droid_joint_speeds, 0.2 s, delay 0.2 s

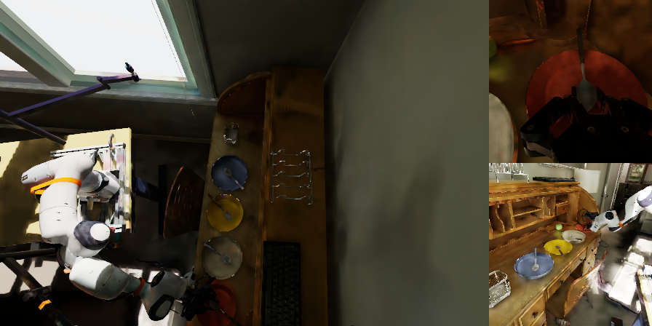R joints -74 76 27 -57 -132 183 -84, 540 -663 28, 59 -53 -61, -67 -74 0, 34. Camera 739 -320 1270, 3 28 -96, 99 -13 0

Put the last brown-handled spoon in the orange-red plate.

[0.05, -0.02, -0.09, 0.01, 0.11, 0.04, -0.03, 0.13]
